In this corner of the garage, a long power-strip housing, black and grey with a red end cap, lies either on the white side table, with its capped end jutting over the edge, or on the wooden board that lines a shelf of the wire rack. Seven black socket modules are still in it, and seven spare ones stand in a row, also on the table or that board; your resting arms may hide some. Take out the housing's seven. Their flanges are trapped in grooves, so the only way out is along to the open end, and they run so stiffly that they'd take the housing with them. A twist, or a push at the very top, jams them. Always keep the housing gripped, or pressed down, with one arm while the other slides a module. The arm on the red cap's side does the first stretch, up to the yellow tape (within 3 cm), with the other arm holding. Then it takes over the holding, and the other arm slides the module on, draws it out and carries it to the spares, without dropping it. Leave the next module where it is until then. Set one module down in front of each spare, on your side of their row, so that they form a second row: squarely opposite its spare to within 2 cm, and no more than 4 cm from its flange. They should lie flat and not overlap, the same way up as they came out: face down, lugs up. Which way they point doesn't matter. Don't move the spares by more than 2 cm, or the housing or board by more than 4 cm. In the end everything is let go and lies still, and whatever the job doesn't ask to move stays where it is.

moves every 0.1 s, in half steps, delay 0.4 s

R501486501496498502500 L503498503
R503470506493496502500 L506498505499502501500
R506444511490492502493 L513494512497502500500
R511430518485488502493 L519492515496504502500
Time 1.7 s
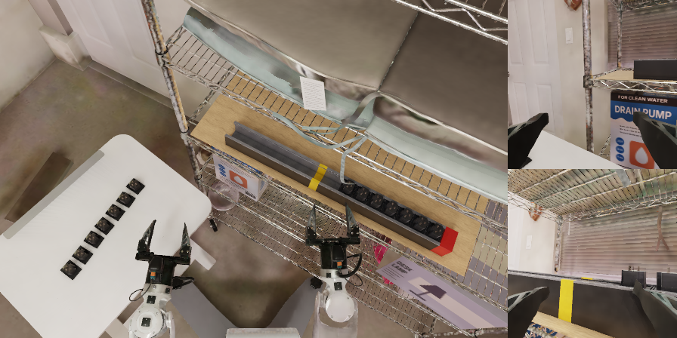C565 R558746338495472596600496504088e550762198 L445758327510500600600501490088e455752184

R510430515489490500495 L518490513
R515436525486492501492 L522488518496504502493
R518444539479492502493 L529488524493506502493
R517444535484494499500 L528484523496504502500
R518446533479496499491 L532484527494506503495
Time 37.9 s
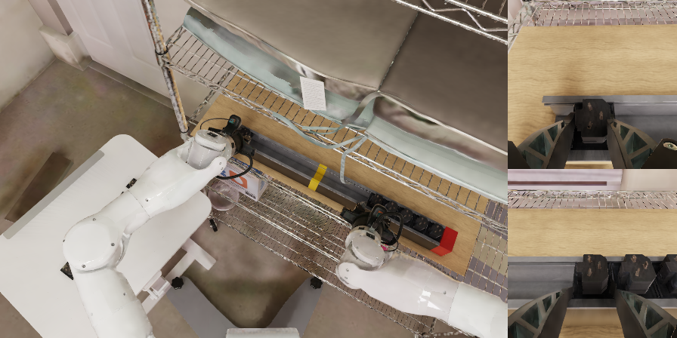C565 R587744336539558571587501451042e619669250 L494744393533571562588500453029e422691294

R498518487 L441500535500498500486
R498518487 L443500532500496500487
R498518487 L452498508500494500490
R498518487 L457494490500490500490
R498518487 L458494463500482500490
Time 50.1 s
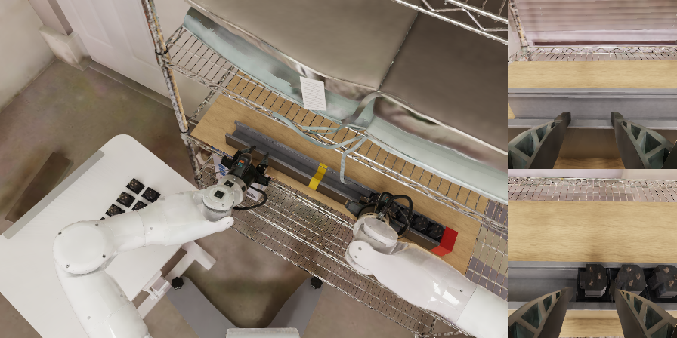C565 R586736336535570562587500451042e617663244 L510744378544539581588500452044e418687290

L494528492494500503500
L494528492494500503500
L494528492494500503500
R503506506 L494528492493500505500
R509512511 L495528490493500505500
R515520519 L494528492494500503500
R518528522 L494528492494500503500
R518528522497502500500 L494528492494500503500
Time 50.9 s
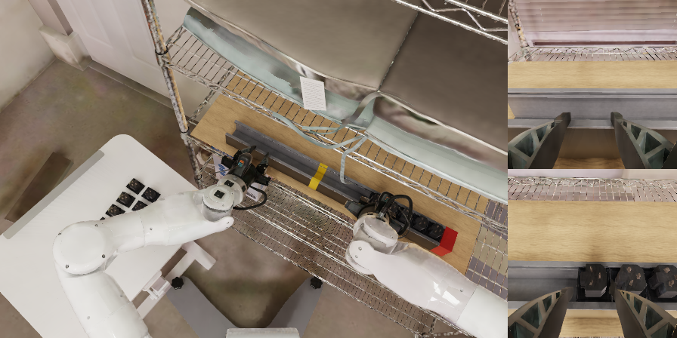C565 R586737336534570562587500451042e617663245 L510744378544539581588500452044e417688290

R516524521 L494528492493500505500
R509512514500502500488 L494528492493500505500
R506506505501502499488 L494528492494500503500
R490500510501500499492 L494528492494498503500
R478500515 L494528492494498503500
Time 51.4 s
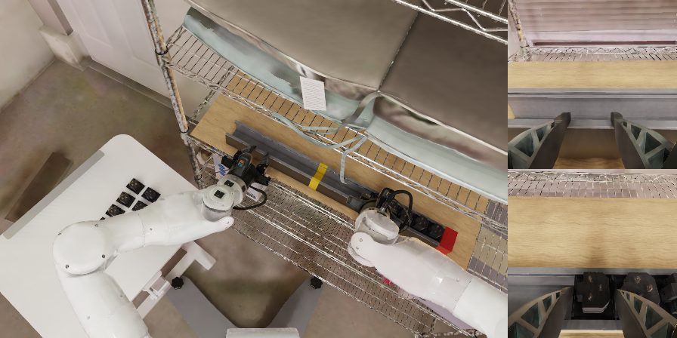C565 R590743341534571561587500451042e616664249 L510744378544539581588500452044e417688290

R457498526 L494528492493500505500
R443500532 L494528492493500505500
R454498529e477500552 L494528492493500505500
R456500527e479508549 L494528492493500505500
R445500533 L494528492493500505500
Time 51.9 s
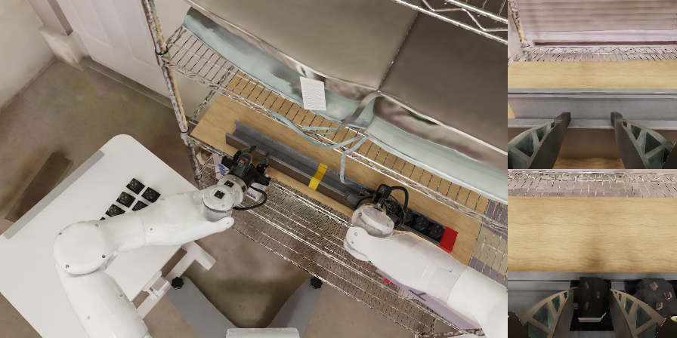C565 R586744345535571561587500450030e613663255 L510744378544539581588499453044e417688290

R447498530 L494528492494500503500
R450498530 L494528492494500503500
R445500533e470518554 L494528492494500503500
R450498530e478524548 L495528490493500505500
R447500530 L495528490493500505500
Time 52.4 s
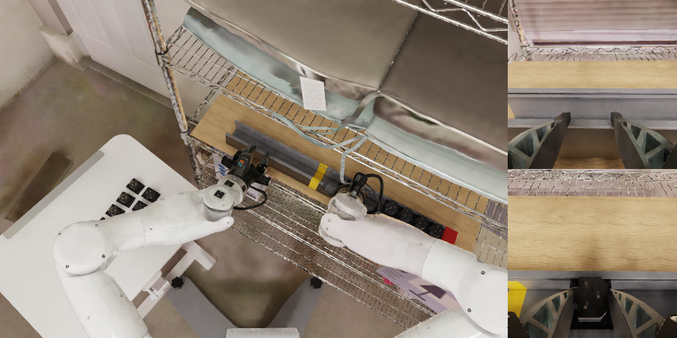C565 R572743352535571561587500451030e605662269 L510744378544539581588499452044e417688290

R441498535 L494528492493500505500
R450496530 L494528492496500504500
R463496526e477520531 L494528492496500504500
R464498524e480524531 L494528492493500505500
R475500515500500500519 L494528492493500505500
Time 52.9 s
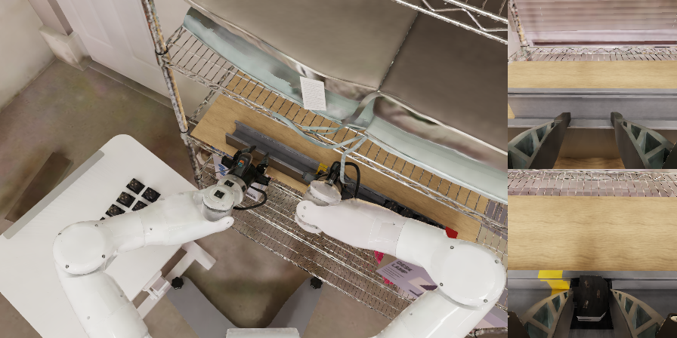C565 R558744360535571561587500451030e596664280 L510744378544539581588499452044e417688290

R493498505500500500519 L494528492493500505500
R497490489500500500512 L497518494494500503500
R489482476 L497508497494500503500
R483468460 L499488499494500503500
R484464450 L500468500
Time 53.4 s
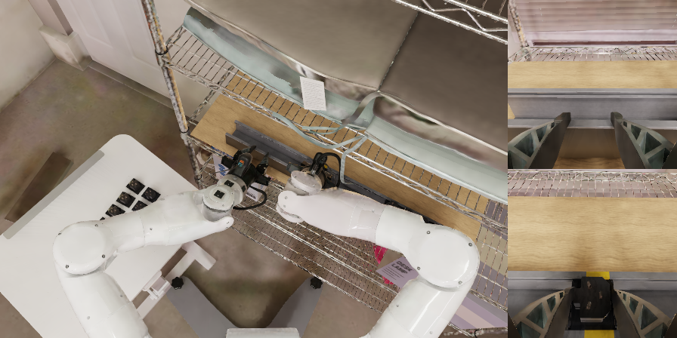C565 R551743365535571561587500451046e590665286 L510744378544539581588500452044e417687290

R514476453504500498500e532496475 L511460497497500503500
R547494459506500497500e548504466 L521466489496500504500
R562506459504500496496 L536482479489500506500
R564506464504500496500 L544490473485500508500
R565508465506500497500 L548492471485500510500e533496520
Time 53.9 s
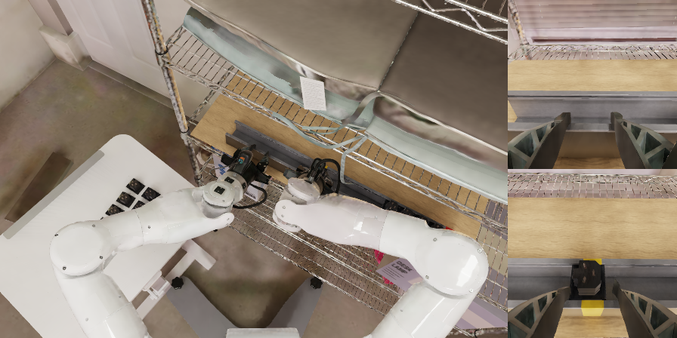C565 R550737356535570562587500451048e594663281 L510740378543543579588500453044e418685290

R567506463506500497500 L550492473485500510500e536500520
R565508462504500496500e544504440 L554496471482502508500
R564508464504500496500e541504438 L553496470483502509500
R564506464506500497494 L553492472486500509500
R564508464506500497494 L557494471489500506500
